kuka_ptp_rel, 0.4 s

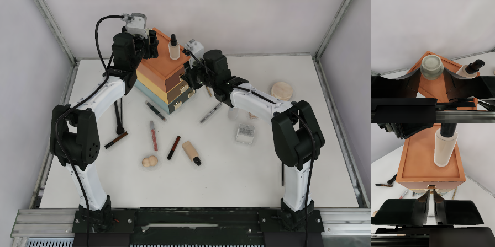R joints 32 113 86 6 -12 -5, 473 30 197, 66 66 -36, 70 -71 0, 10. L joints -14 109 85 19 -1 1, 575 163 278, 97 -24 -10, -24 -97 0, 60. Camera -173 7 949, 51 3 -86, 0 -100 -3

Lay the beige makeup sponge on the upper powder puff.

R: PTP_REL {A1 -0.44, A2 -11.31, A3 -14.04, A4 -1.21, A5 -2.88, A6 -2.84}
R: GRIP(58.4)
L: GRIP(45.2)
